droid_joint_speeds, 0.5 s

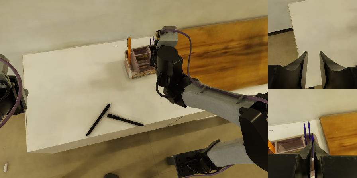R joints 25 93 42 33 33 6, 431 -209 132, 95 -16 -27, -15 -99 7, 3. L joints -12 57 49 -27 -2 -1, 298 249 201, 80 -14 -58, -18 -98 0, 24. Camera 65 18 737, 33 -16 -93, -19 -98 10

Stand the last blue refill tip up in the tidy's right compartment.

[0.01, 0.06, 0.00, 0.03, 0.01, -0.01, 1.00, 0.00, 0.00, 0.00, 0.00, 0.00, 0.00, 0.73]
